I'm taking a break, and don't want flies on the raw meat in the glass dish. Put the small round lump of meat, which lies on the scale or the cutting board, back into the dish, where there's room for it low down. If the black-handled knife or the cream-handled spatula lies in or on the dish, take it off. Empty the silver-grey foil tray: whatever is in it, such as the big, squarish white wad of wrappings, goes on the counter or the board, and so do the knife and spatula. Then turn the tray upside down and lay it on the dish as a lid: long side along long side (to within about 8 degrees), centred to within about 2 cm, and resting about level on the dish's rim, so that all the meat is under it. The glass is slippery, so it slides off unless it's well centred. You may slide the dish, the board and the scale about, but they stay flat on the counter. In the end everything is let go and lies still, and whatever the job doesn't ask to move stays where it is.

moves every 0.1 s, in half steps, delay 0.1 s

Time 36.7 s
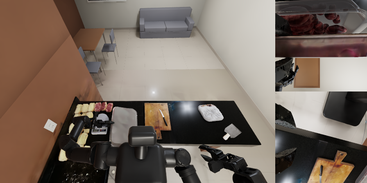C552 R612742291471587539476454586049e587690205 L435765355599515502515401500048e374713292

L501508502
L501504502
hold
hold
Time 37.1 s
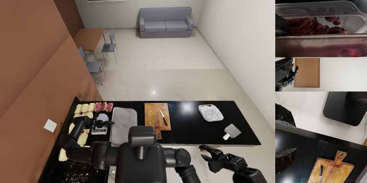C552 R612742291471587539476454586049e587690205 L435766355599514502514401500048e374713293

hold
L500502500500500500514
L500502500500500500510
L500502500500500500509
hold
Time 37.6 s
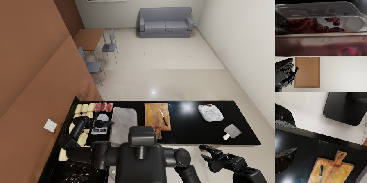C552 R612742291471587539476454586049e587690205 L435766355599515502515401500056e374713293

hold
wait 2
L496498500
L488498500
L479502500
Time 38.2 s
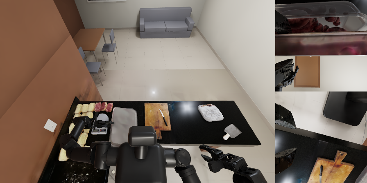C552 R612742291471587539476454586049e587690205 L434766355599514502514401500057e374713293

L470506500
L466512501
L463516500
L463516500
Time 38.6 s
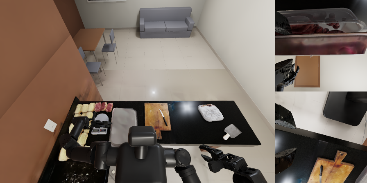C552 R612742291471587539476454586049e587690205 L428768355599514502514401500057e375713294

L463514500
L462496501500500504500
L457480501499500507500
L454454500501500513500
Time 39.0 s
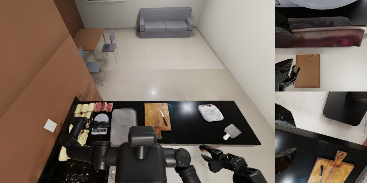C552 R612742291471587539476454586049e587690205 L420768354599516502516401499057e374711295

L461442499499500519500
L470446500501500518500
L480460502501500513500
L490480499
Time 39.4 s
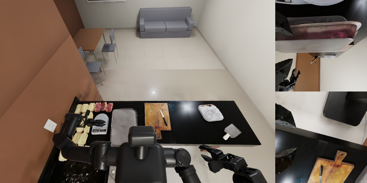C552 R612742291471587539476454586049e587690205 L414758354596528502528404500057e371703293

L497490502
hold
hold
hold
